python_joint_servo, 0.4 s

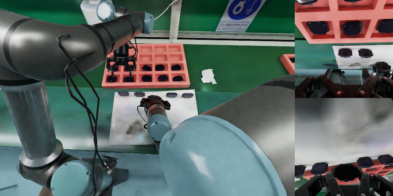R joints 119 -71 150 -211 -107 28, 375 11 70, 70 5 -71, 4 99 11, 61. L joints 72 -56 80 -66 -104 -192, 466 185 122, -77 -1 -64, 2 -100 0, 88. Camera 40 18 745, 45 4 -89, 5 -100 -2
right.servo_j([2.072, -1.237, 2.615, -3.677, -1.866, 0.482])
right.gripper.move(0.061)
left.servo_j([1.260, -0.979, 1.405, -1.151, -1.813, -3.354])
left.gripper.move(0.088)

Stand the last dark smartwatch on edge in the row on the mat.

right.servo_j([2.060, -0.972, 2.545, -3.956, -1.932, 0.322])
right.gripper.move(0.050)
left.servo_j([1.260, -0.979, 1.406, -1.151, -1.813, -3.354])
